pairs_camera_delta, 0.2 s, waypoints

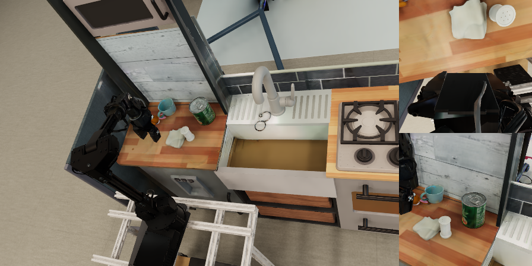R -155 7 1037, 35 62 70, 81 17 -56, 50. Camera 860, -38 -51 -77

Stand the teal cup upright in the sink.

position x=+3 y=-9 z=+8 rotation rx=+1.5 ry=+0.1 rz=+1.1 grip=-20
